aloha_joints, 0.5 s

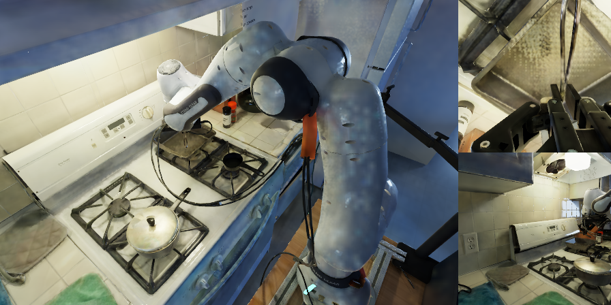R joints -3 23 -4 -107 -20 144 52, 689 -112 147, 23 -25 -94, 68 73 -2, 14. Camera 31 409 780, 46 -57 -68, -78 -63 0
[-0.057, 0.396, -0.064, -1.876, -0.355, 2.515, 0.908, 0.16]

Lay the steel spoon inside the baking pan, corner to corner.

[-0.075, 0.418, -0.058, -1.868, -0.324, 2.555, 0.858, 0.00]
